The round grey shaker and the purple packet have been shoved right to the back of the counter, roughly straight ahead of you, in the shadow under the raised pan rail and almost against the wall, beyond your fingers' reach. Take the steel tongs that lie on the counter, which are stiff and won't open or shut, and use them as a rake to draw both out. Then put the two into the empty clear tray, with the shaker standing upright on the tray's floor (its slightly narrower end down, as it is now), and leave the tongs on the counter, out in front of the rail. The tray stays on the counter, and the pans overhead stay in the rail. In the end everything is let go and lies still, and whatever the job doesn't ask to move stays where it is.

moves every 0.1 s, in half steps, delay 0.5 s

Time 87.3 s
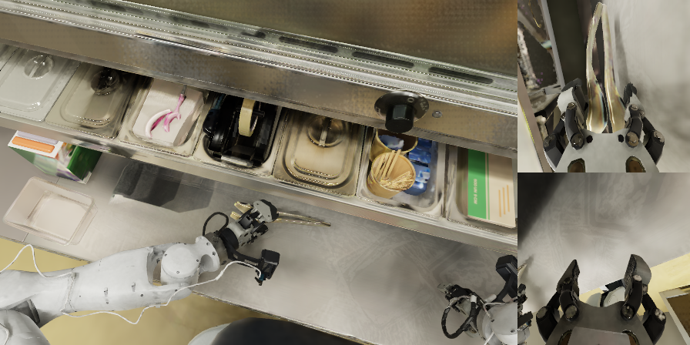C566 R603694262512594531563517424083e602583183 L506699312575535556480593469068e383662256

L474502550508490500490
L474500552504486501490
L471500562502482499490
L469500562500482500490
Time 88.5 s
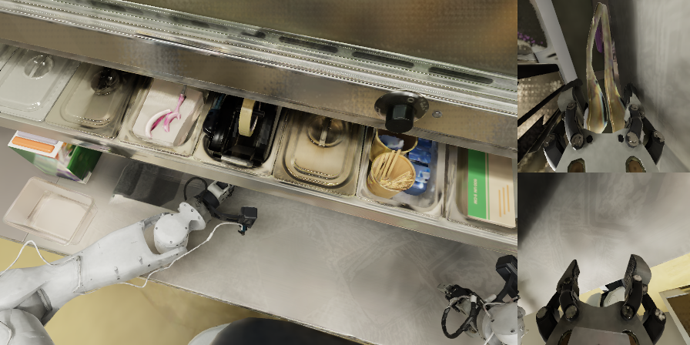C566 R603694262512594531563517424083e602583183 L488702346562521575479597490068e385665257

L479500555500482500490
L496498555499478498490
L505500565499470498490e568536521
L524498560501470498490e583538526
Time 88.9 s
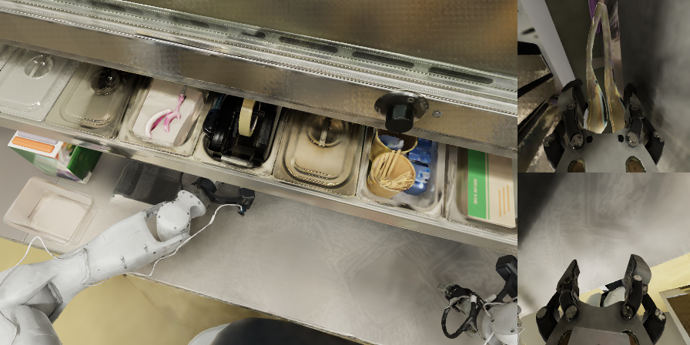C566 R603694262512594531563517424083e602583183 L482703358552521583480597487068e389667260

L525498549502474499490
L527500538500480500490
L514500521500488500490
L511500518502490499490
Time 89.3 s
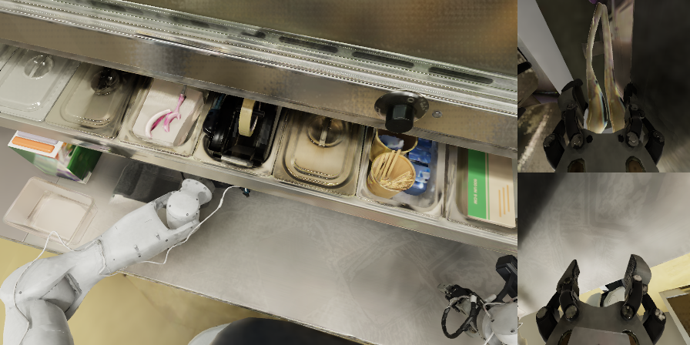C566 R603694262512594531563517424083e602583183 L479703370537522590482597484068e397670263

L509502520500488500490
L515498519500490500490
L510498516500492500490
L506500513502492499490
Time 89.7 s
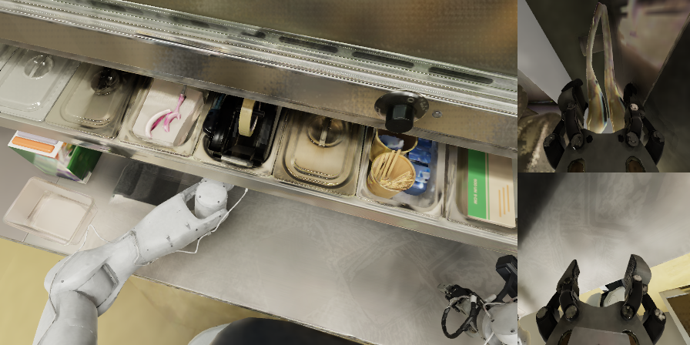C566 R603694262512594531563517424083e602583183 L485703379522521595486597482068e411676268

L505500511502492499490
L505498511500494500490
L505498511500494500490
L503498510
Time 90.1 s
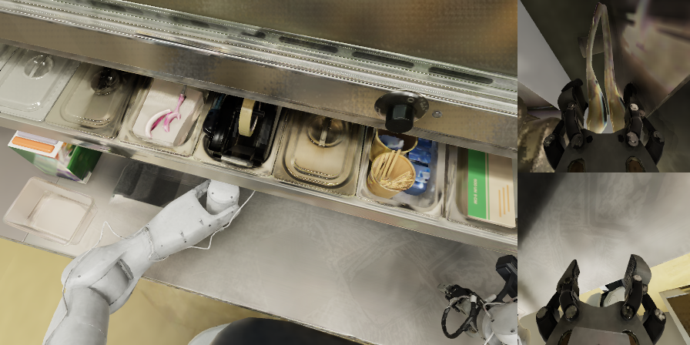C566 R603694262512594531563517424083e602583183 L487704382516521596487597481068e418676270

L502498508502496499490
L498498507
L499498502
hold
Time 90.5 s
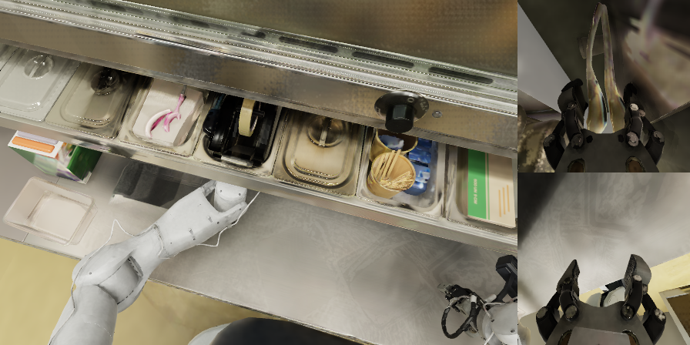C566 R603694262512594531563517424083e602583183 L489704384512521597488597480068e423676271

hold
hold
L507498513
L518500522
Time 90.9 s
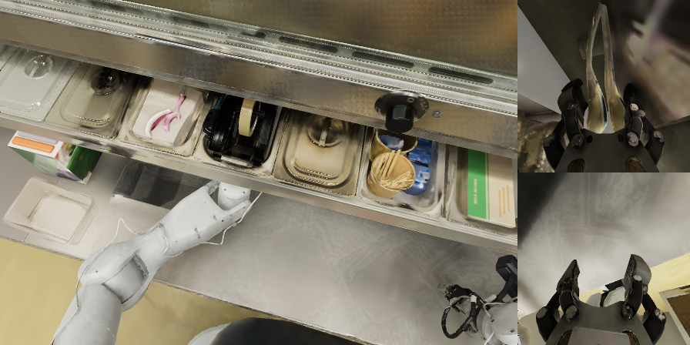C566 R603694262512594531563517424083e602583183 L489704385510521597489597480068e425676272

L530500536
L538502544500504500490
L542500541500510500490
L541498537501516502490
L545500521501516502490
L548500508501514502490
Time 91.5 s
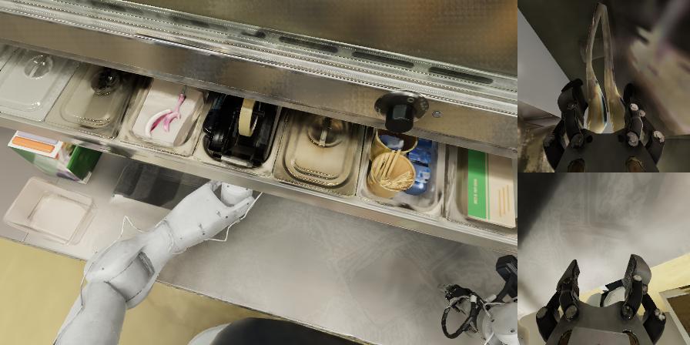C566 R603694262512594531563517424083e602583183 L492704388510521597489597480068e429675273

L556500493500508500490
L557500489
L562500475
L559500466
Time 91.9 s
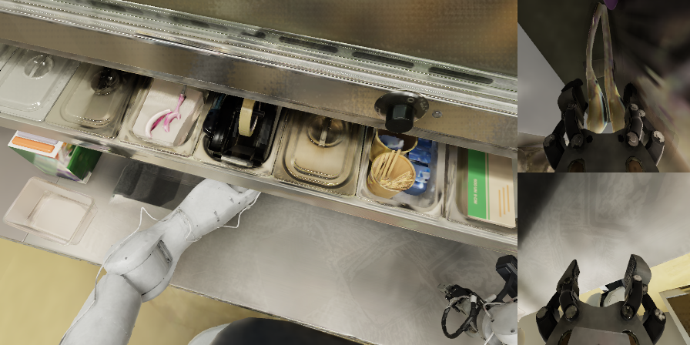C566 R603694262512594531563517424083e602583183 L501704396518521596487597481068e439671276

L552502453500504500490
L551506441
L534508450
L534506448498504501490
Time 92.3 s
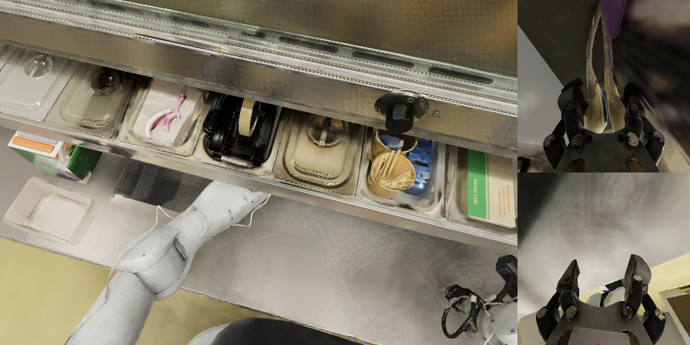C566 R603694262512594531563517424083e602583183 L512704394523520595487598482068e447669277

L536504441
L537504443
L539506442499504502490
L539506438
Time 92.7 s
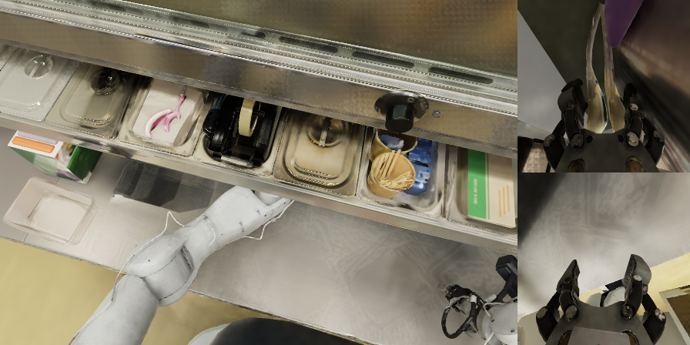C566 R603694262512594531563517424083e602583183 L522703385524520595487598483068e449671274

L536506441500504500490
L538506440500506500490
L538506438
L537504443498506501490
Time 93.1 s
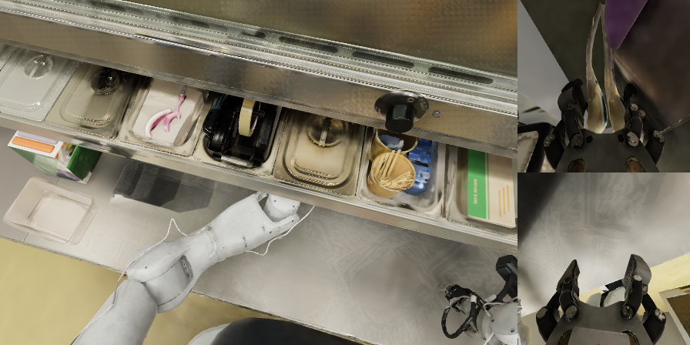C566 R603694262512594531563517424083e602583183 L528703375525520595486598483068e448675272

L540504442498512501490
L540504440500518500490
L536506447500526500490
L529508459498528501490
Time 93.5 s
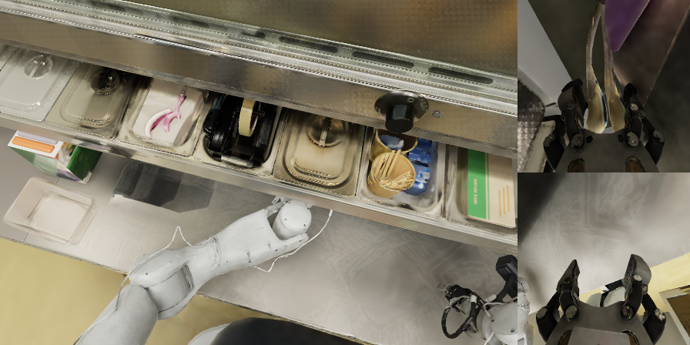C566 R603694262512594531563517424083e602583183 L535703364526520594485598484067e448678269

L520506468499528502490
L522504465499530502490
L519504464500530500490
L517502464500530500490
